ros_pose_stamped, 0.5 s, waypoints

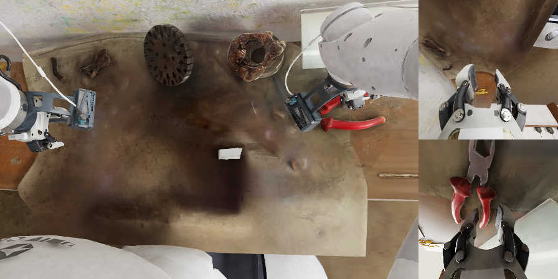R 436 -277 12, 0 0 -100, 88 48 0, 37. L 327 264 153, 0 -1 -100, -100 -5 0, 39. Camera 150 -199 850, 22 22 -95, 5 -97 -22
right_pose: {position: {x: 0.4365, y: -0.2773, z: 0.0121}, orientation: {x: -0.509, y: -0.861, z: -0.001, w: 0.002}}
right_gripper: {position: 0.0373}
left_pose: {position: {x: 0.3270, y: 0.2641, z: 0.1528}, orientation: {x: 0.725, y: -0.689, z: 0.002, w: 0.003}}
left_gripper: {position: 0.0389}

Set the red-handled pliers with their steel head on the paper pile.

right_pose: {position: {x: 0.4365, y: -0.2769, z: 0.0120}, orientation: {x: -0.508, y: -0.861, z: -0.002, w: 0.003}}
right_gripper: {position: 0.0000}
left_pose: {position: {x: 0.3271, y: 0.2639, z: 0.1529}, orientation: {x: 0.725, y: -0.689, z: 0.002, w: 0.003}}
left_gripper: {position: 0.0402}
